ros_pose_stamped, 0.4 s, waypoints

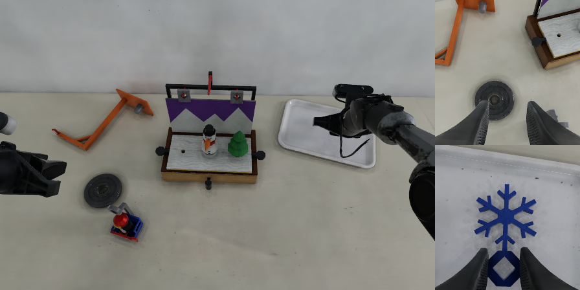R 568 -338 51, 49 -16 -86, -17 -98 8, 26. L 318 275 237, 61 -21 -76, -33 -94 0, 33. Camera 91 -20 628, 58 2 -81, 4 -100 0
right_pose: {position: {x: 0.5683, y: -0.3384, z: 0.0508}, orientation: {x: 0.961, y: -0.071, z: 0.258, w: 0.063}}
right_gripper: {position: 0.0261}
left_pose: {position: {x: 0.3177, y: 0.2752, z: 0.2371}, orientation: {x: 0.925, y: -0.159, z: 0.341, w: 0.057}}
left_gripper: {position: 0.0326}

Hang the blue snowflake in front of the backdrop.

right_pose: {position: {x: 0.5525, y: -0.2888, z: 0.0730}, orientation: {x: 0.947, y: 0.167, z: 0.235, w: 0.143}}
right_gripper: {position: 0.0203}
left_pose: {position: {x: 0.3178, y: 0.2751, z: 0.2372}, orientation: {x: 0.925, y: -0.159, z: 0.341, w: 0.056}}
left_gripper: {position: 0.0339}
